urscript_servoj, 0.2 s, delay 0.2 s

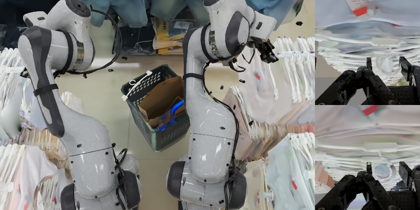R joints -22 -35 13 -105 -36 85 65, 333 -382 1293, 6 -70 -72, 100 9 0, 47. L joints 19 -41 -5 -109 41 82 -69, 249 437 1296, -5 70 -71, -100 -7 1, 47. Camera -256 -22 1996, 48 3 -88, 3 -100 -1
servoj([-0.3780, -0.6049, 0.2220, -1.8249, -0.6210, 1.4779, 1.1337]) # right
rq_move(119) # right
servoj([0.3351, -0.7187, -0.0832, -1.9073, 0.7105, 1.4308, -1.2089]) # left
rq_move(118) # left

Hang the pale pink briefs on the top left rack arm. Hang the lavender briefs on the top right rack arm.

servoj([-0.2877, -0.6489, 0.2835, -1.8413, -0.5513, 1.5137, 1.0767]) # right
rq_move(237) # right
servoj([0.2950, -0.8164, -0.1819, -1.8778, 0.6451, 1.3191, -1.1596]) # left
rq_move(235) # left
